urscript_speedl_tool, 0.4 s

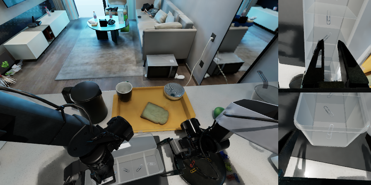R 82 535 133, -90 38 -20, -22 -1 98, 95. L -99 473 88, 1 100 0, -34 0 94, 19. Camera 573, 0 74 68, 100 0 0

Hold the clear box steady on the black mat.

speedl(in_tool([-0.001, 0.000, 0.025, -0.01, 0.01, -0.01]), a=5) # right
rq_move(99) # right
speedl(in_tool([0.000, 0.000, 0.000, 0.00, 0.00, 0.00]), a=5) # left
rq_move(209) # left
